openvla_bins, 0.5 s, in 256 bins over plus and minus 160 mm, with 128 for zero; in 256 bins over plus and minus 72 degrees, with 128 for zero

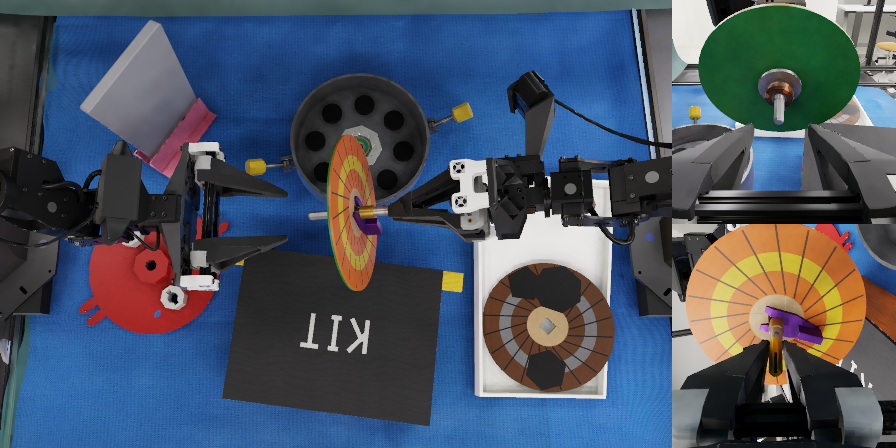R 66 -14 599, -94 6 32, 33 20 92, 9. L -62 -8 621, 100 0 -2, 0 98 -22, 41. Camera 792, -2 -21 -98

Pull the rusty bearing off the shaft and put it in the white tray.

128 128 128 128 128 128 0 156 128 128 128 128 128 155
